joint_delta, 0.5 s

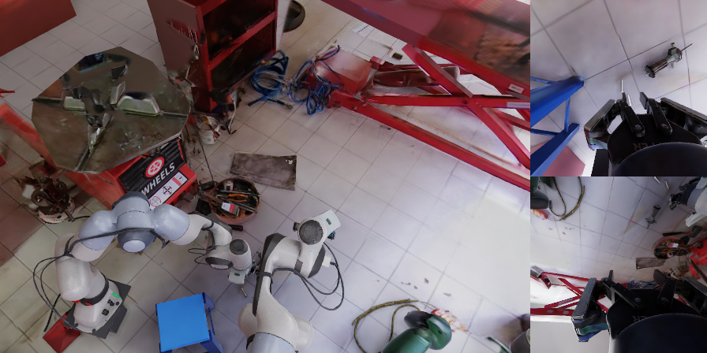R joints -1 -64 -7 -159 -5 126 -5, 349 -432 -99, 49 -1 -87, -1 100 -2, 88. L joints -53 41 -11 -112 18 153 56, 267 -168 -548, 3 -1 -100, 73 -68 3, 36. Camera -377 -455 1252, 55 16 -82, 28 -96 0

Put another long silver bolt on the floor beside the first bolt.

L517482483477481493509499
